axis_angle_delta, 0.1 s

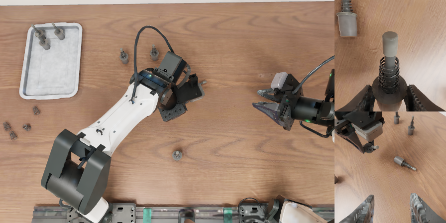R 287 -185 212, 41 76 -50, 88 -48 -2, 36. L 313 30 95, 13 -28 -95, -93 -37 -2, 26. Camera 28 39 888, 32 2 -95, 0 -100 -2

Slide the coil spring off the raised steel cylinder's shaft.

right position: 0.8 2.9 -0.6; rotation: -0.60 0.20 0.78 5.6; gripper: 3.6
left position: -1.1 1.1 2.1; rotation: -0.95 -0.23 -0.20 19.4; gripper: 0.0
